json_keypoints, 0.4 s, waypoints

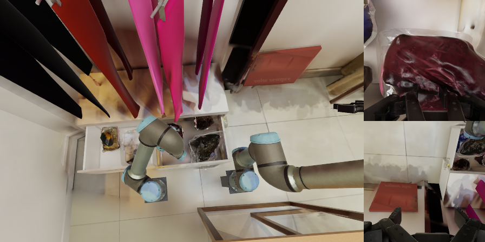R 268 -577 1103, 48 0 -88, -4 100 -2, 88. L 465 154 273, 29 0 -96, 0 100 0, 38. Camera 41 109 1764, 32 -3 -95, -10 -100 0
{"right": {"points": [210.2, -576.7, 1208.0, 269.8, -630.9, 1104.0, 265.9, -523.4, 1101.5]}, "left": {"points": [429.5, 153.2, 387.6, 464.8, 182.7, 273.0, 464.5, 124.4, 272.8]}}

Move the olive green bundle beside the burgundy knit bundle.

{"left": {"points": [363.1, 79.4, 511.0, 397.7, 123.4, 396.0, 397.3, 34.8, 396.1]}}
